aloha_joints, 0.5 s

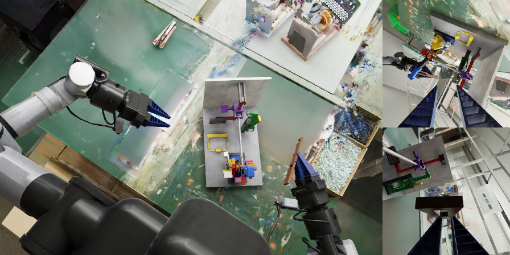R joints -13 -63 39 -99 -21 -31 -138, 430 -149 238, 63 78 0, 20 -16 97, 16. L joints 4 76 -5 -99 139 62 -30, 317 238 230, 20 -84 -51, 73 47 -49, 35. Camera 118 25 1130, 24 15 -96, 53 -85 0
[0.070, 1.328, -0.093, -1.730, 2.434, 1.076, -0.526, 0.34, -0.224, -1.091, 0.689, -1.726, -0.367, -0.538, -2.406, 0.16]

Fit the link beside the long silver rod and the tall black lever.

[0.064, 1.331, -0.096, -1.721, 2.436, 1.081, -0.527, 0.35, -0.549, -0.824, 0.891, -1.104, 0.014, -1.120, -2.402, 0.00]
